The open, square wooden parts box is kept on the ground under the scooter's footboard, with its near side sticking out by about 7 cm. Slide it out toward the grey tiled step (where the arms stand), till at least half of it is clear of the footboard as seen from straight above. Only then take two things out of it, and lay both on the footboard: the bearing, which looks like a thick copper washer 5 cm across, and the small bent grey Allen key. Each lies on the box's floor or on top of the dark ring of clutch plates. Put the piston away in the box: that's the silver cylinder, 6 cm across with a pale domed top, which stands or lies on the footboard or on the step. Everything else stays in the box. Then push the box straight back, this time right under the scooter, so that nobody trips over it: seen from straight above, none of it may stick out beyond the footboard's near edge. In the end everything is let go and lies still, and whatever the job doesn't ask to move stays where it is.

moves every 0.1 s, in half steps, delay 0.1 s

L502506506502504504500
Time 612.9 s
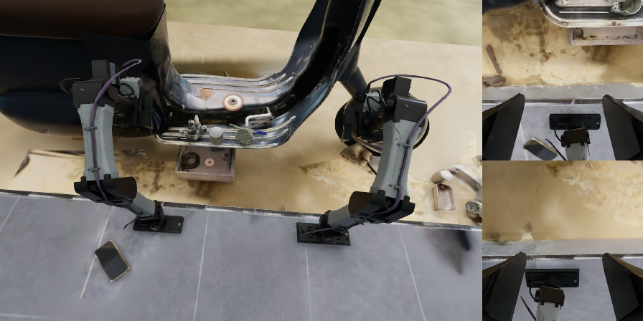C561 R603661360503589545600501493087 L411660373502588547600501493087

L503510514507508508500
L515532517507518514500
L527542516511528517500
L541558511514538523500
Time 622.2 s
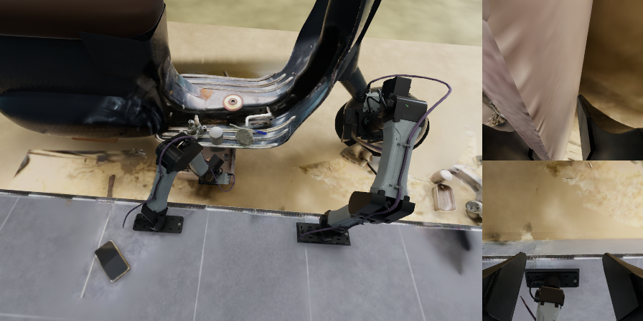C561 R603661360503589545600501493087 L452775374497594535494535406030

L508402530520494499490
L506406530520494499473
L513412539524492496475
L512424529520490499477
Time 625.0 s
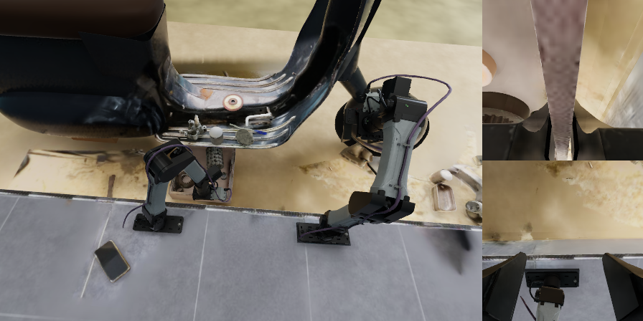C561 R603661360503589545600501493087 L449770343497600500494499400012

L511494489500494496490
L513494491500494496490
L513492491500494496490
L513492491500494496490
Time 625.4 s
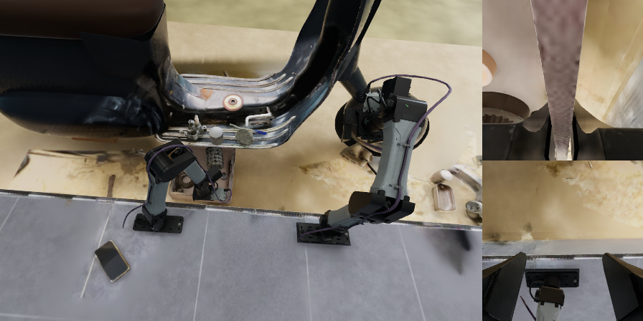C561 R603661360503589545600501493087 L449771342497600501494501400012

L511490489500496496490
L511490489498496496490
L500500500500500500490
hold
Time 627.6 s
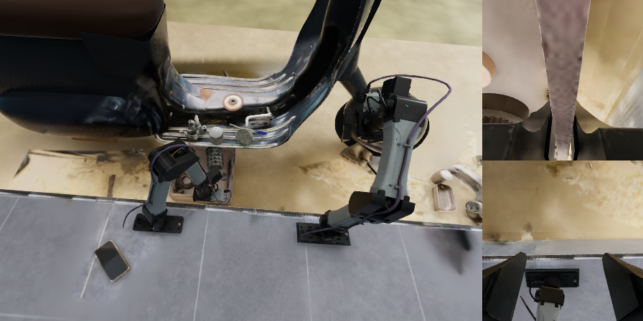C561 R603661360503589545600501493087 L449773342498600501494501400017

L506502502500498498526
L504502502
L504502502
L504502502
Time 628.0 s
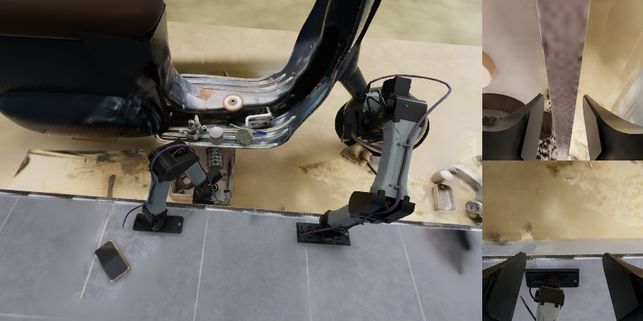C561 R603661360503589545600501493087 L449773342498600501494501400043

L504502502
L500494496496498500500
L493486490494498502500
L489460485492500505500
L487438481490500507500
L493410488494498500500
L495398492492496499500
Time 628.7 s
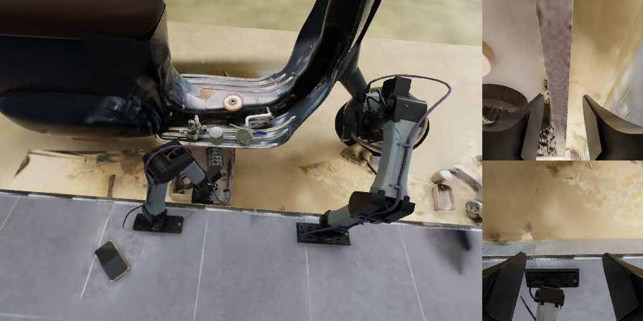C561 R603661360503589545600501493087 L448766341497600500494500400043

L502392526499480484494
L504390558504464474494
L503408572514450467492
L507426570522444464495
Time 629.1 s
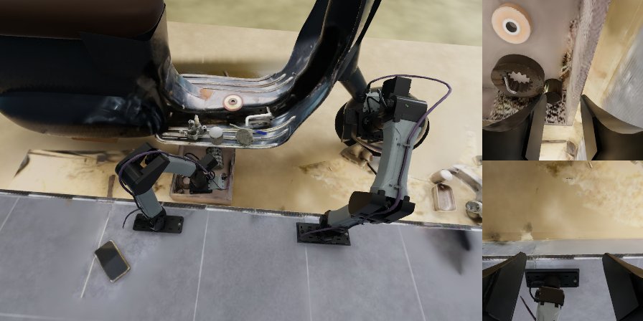C561 R603661360503589545600501493087 L449748353508599511513510401035

L505454550526440468495
L507470542530436470500
L504484532534432474500
L500488532538430475500
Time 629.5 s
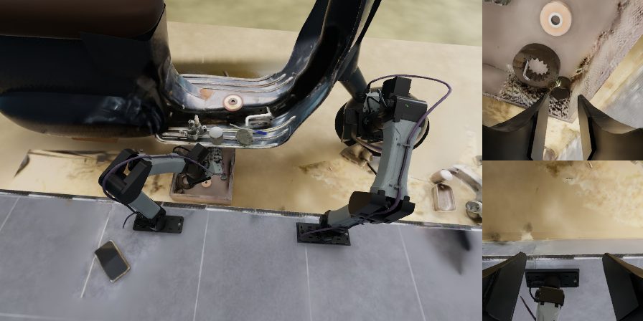C561 R603661360503589545600501493087 L448745356513596523537517409032

L500488534544428475500
L502488536548428475500
L508488534550430474500
L508490534550430474500
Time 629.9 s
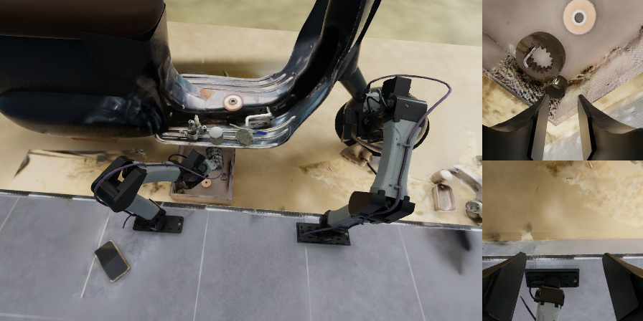C561 R603661360503589545600501493087 L444746357506590542564529429032

L506490532550428474500
L504490530552428474500
L502494526550428476500
L498500522549428479500
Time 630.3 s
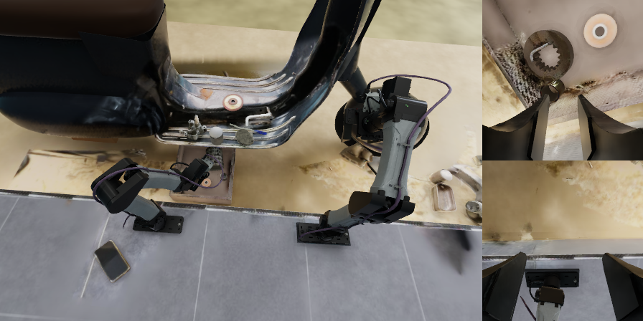C561 R603661360503589545600501493087 L443747357496580560583536457032

L493504519545426479500
L491504517545428479500
L489504517543428479500
L491504519543428481500
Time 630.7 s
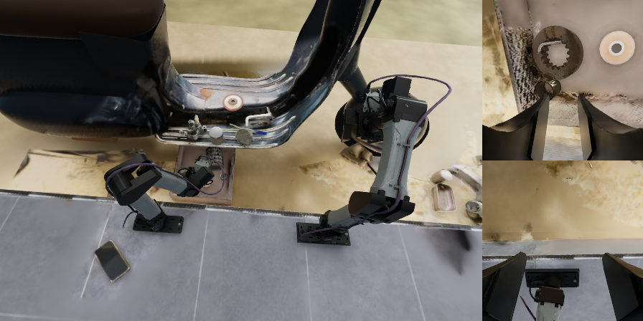C561 R603661360503589545600501493087 L440750357477571567592539490032

L496500522543428481500
L495500520541430483500
L487500517535430486500
L481502511531430488500
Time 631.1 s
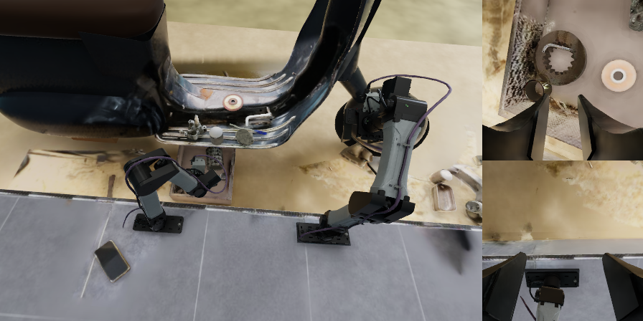C561 R603661360503589545600501493087 L441752360460562568592530527032

L481502513529430488500
L477502514525430490495
L475504516523430490494
L471504520521430491500
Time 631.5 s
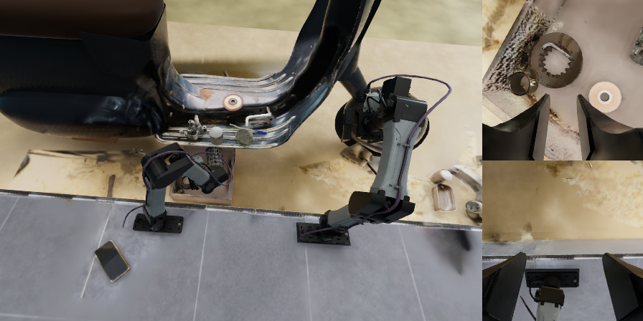C561 R603661360503589545600501493087 L443754363445559559580517557027

L467510522519432491500
L468516524517434491500
L464526527513442491500
L464536527509450491500
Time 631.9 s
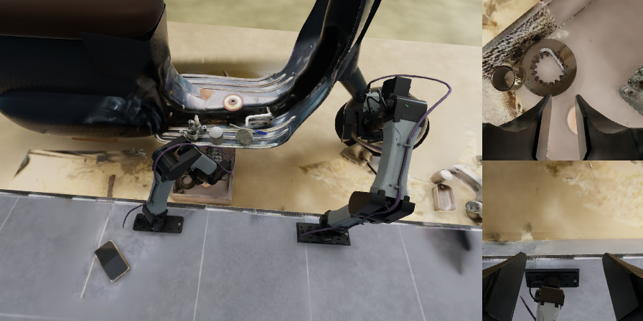C561 R603661360503589545600501493087 L442756370433558546559503581027

L459538517506466496500
L461536511500480500500
L468528500498488502500
L476524498498494502500
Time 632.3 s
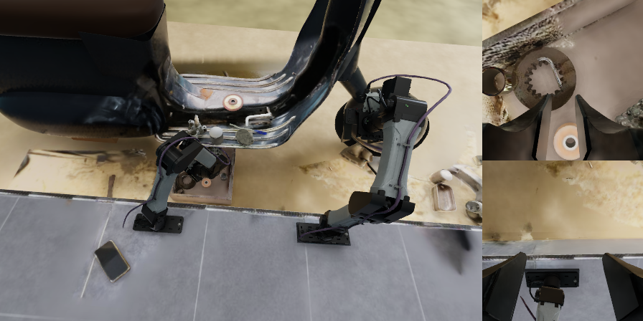C561 R603661360503589545600500493087 L436760374428559538547500588027

L484518495
L485514493
L483512491496498504500
L483512489494498504500
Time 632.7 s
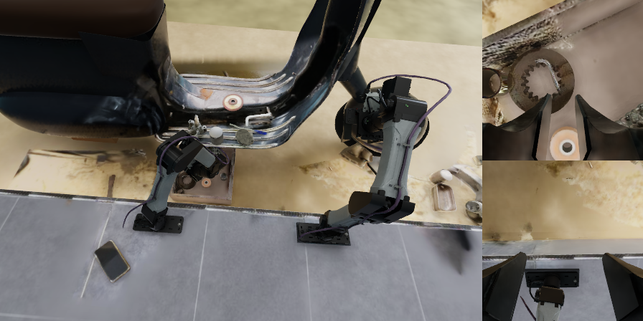C561 R603661360503589545600500493087 L437761374429559538546499589027

L483512489494498504500
L483512489494498504500
L483512489494498504500
L483512489494498504500
L483512489494498504500
L485510489494498504500
L491508493
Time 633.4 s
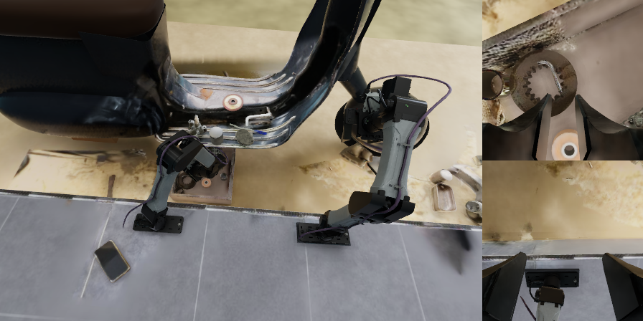C561 R603661360503589545600500493087 L435762373428559536546501589027

L496504496
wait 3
L496502498
L494502500
L488506503
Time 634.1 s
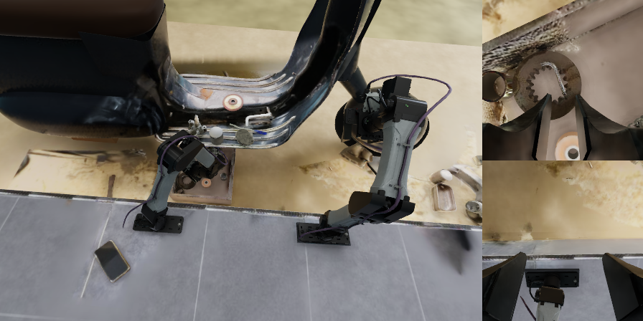C561 R603661360503589545600500493087 L434762373427559536545502589027

L486508505
L484508505
L490506507
L493506509
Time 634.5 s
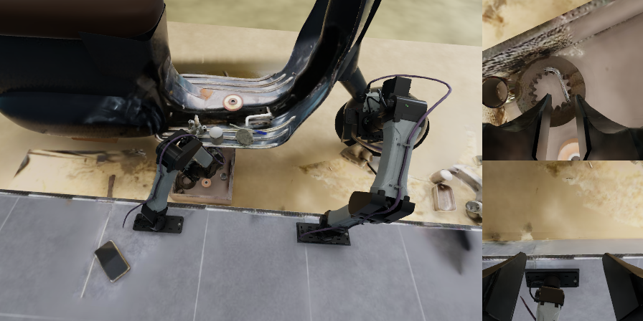C561 R603661360503589545600500493087 L432764373427559534545503589027

L491506511
L487508509
L485508509
L489508511
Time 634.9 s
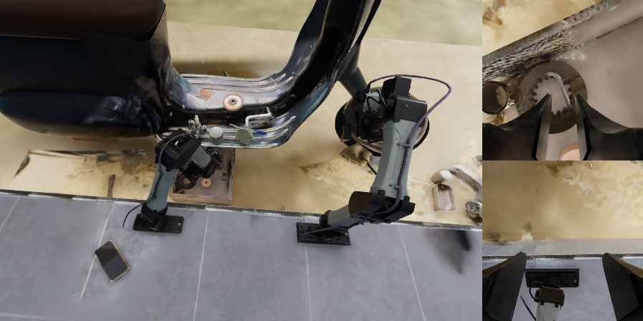C561 R603661360503589545600500493087 L430765374427560534544503590027

L493508513
L495510510
L493512511
L495510508
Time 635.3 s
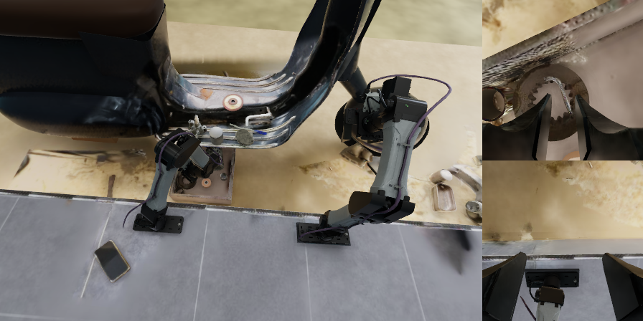C561 R603661360503589545600500493087 L428767374428560534545503589027

L497510510
L499510510506502502500
L499508508506502502500
L499508508
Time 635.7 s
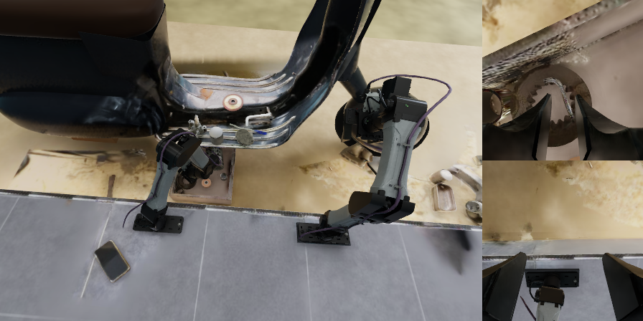C561 R603661360503589545600500493087 L428769374428560535545503589026

L500500500500500500500
hold
hold
hold
L500500500500500500474
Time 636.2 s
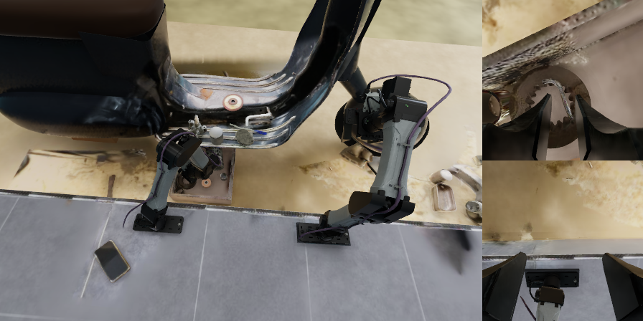C561 R603661360503589545600500493087 L428769375428560535545503589026

L500500500500500500474
L500494500500500500488
L500488500
L514478493
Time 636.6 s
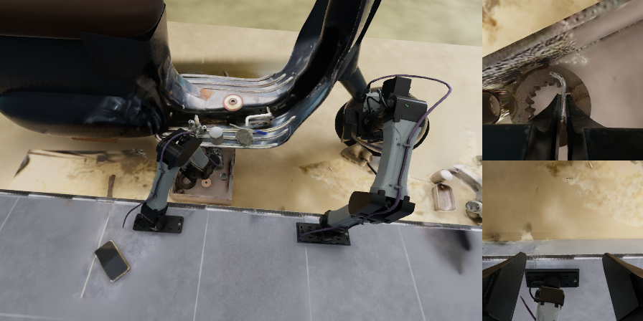C561 R603661360503589545600500493087 L428769374428560535545503589005

L527468486
L539456481
L549446487
L542450497506498496496
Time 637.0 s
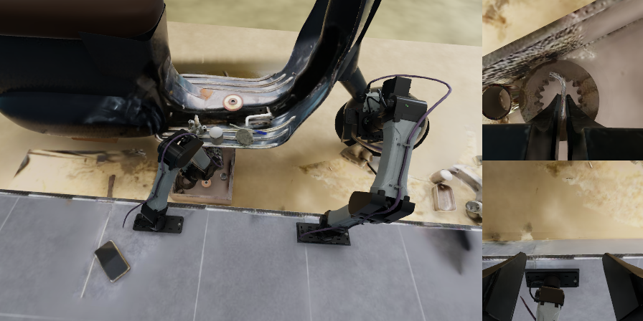C561 R603661360503589545600500493087 L430767371427559533546507589005

L526458502508498495496
L514468505506496498496
L514472505506498498496
L515472507506500498496
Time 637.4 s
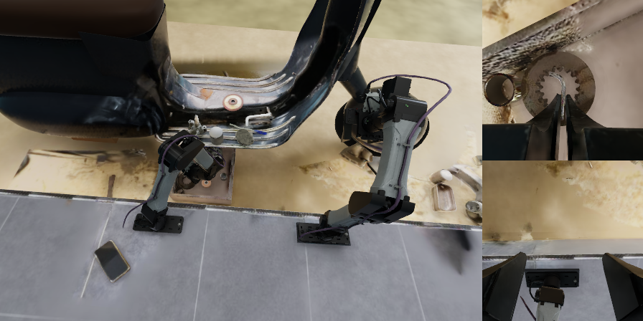C561 R603661360503589545600500493087 L432765370426559533545507589005

L517474509506500496496
L517474509508500495496
L517474509508500495496
L517474511508500495496
L517474511508500495496
L517474509506500496496
L517474511506500496496
L517474511508500495496
L517474511508500495496
L517474511508500495496
L517474511508500495496
L517474511508500495496
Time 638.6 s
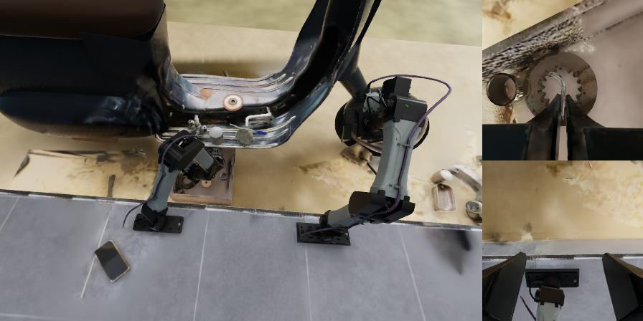C561 R603661360503589545600500493087 L432765370426559532544506589005

L517478509506502498496
L512486505
L506494504
L502496502
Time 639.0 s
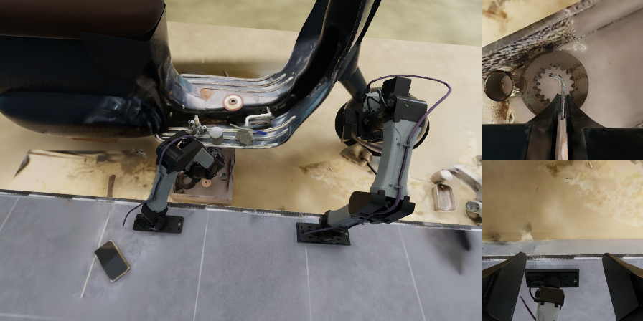C561 R603661360503589545600500493087 L433763371427560534545504589005

L502496502
L502496504
L502496504
L502496504
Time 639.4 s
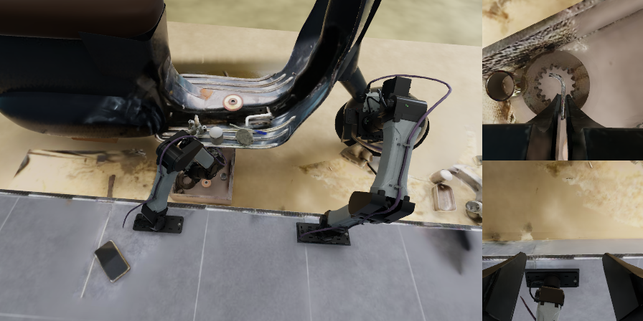C561 R603661360503589545600500493087 L433762371427560534545504589005

L506486506500508498496
L509476507496516498496
L506444504494534496496
L506422502490550495496
L500400502490566495496
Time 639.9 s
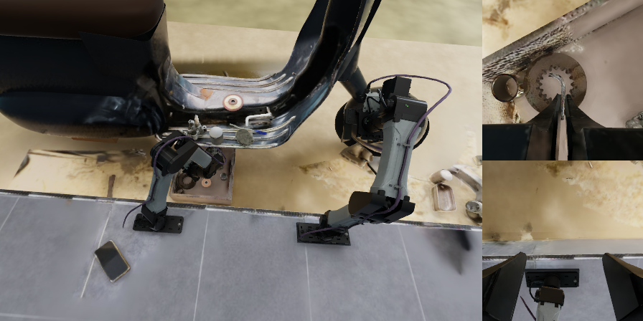C561 R603661360503589545600500493087 L433755370432562540554505584005

L503392512492576495496
L497398516492580499496
L491408519494582502496
L490418523494584506496
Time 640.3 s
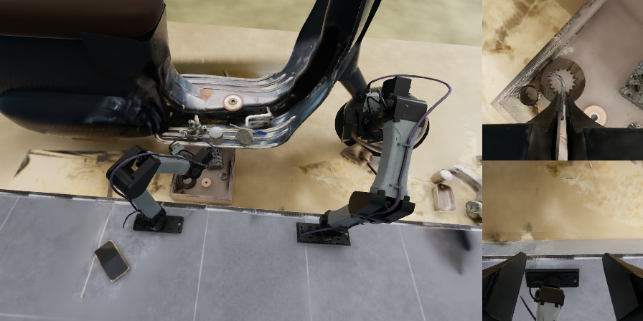C561 R603661360503589545600500493087 L431736369453566558580504560005

L492424523496586506496
L498422536502588506496
L503422544506590504496
L510420563510590501496
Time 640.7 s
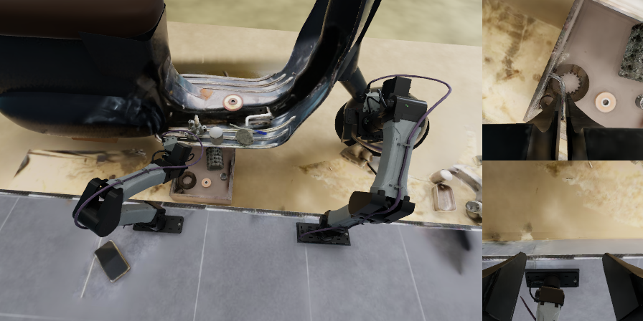C561 R603661360503589545600500493087 L427724370476568569596504529005

L515418579516590499496
L524408611522588496496
L530392638530586492496
L531398662532580492496
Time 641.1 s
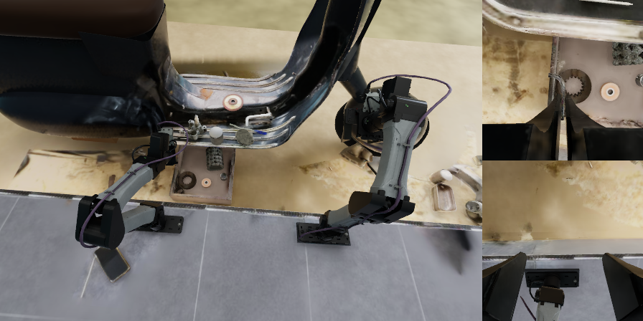C561 R603661360503589545600500493087 L424715379501570571600502497005

L528408670532576492496
L524424673532566494496
L518432673536556496496
L516468639534538498496
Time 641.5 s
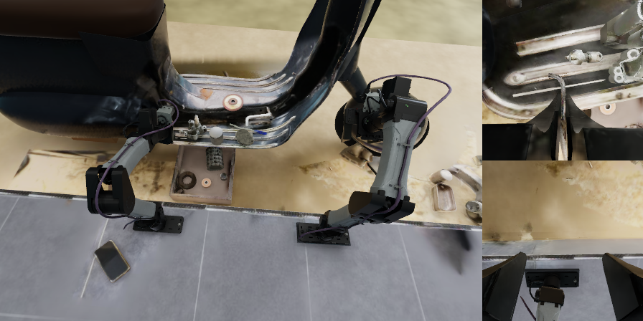C561 R603661360503589545600500493087 L425707404525567570595497468005

L512502609530522498496
L509516572526514498496
L504516556522510498496
L505506544522510500496
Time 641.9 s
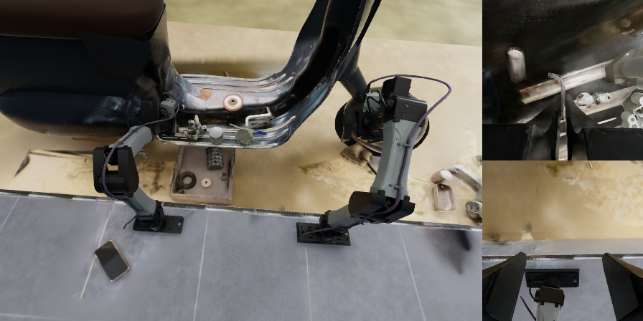C561 R603661360503589545600500493087 L426712409529565570593497465005

L503508538520508501496
L502508534518508499496
L502510530516508499496
L504510528514508499496
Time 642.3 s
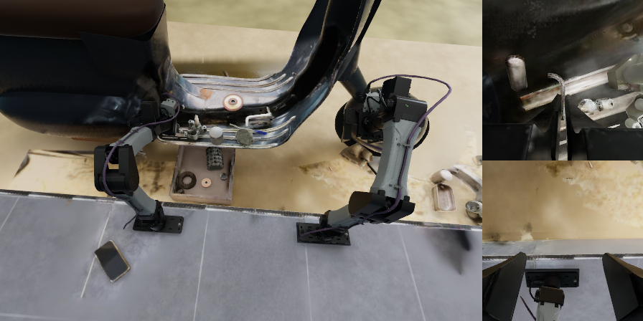C561 R603661360503589545600500493087 L426712410529563572593498464005

L502512526512508499496
L502512526512508499497
L502512526512508499496
L502512526512506499496
L502510526512506499496
L502512526512506499497
